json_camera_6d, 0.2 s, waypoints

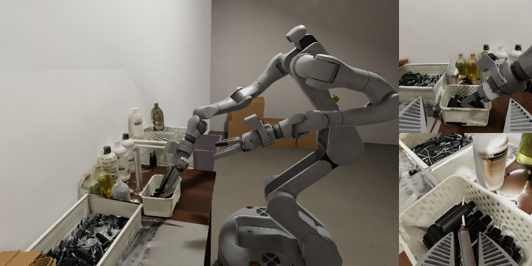R -159 252 1132, -44 87 -20, -59 -12 80, 32. L 73 72 1029, -93 31 22, 12 -32 94, 119. Camera 708, 0 -94 -34
{"right": {"position": [-0.159, 0.252, 1.132], "rotation": [-0.672, -0.471, -0.571, -0.592, -0.121, 0.797], "gripper": 0.032}, "left": {"position": [0.073, 0.072, 1.029], "rotation": [-0.356, -0.897, -0.260, 0.115, -0.318, 0.941], "gripper": 0.119}}

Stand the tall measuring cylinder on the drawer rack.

{"right": {"position": [-0.152, 0.222, 1.127], "rotation": [-0.673, -0.485, -0.558, -0.587, -0.109, 0.802], "gripper": 0.036}, "left": {"position": [0.073, 0.072, 1.029], "rotation": [-0.356, -0.897, -0.260, 0.115, -0.318, 0.941], "gripper": 0.119}}
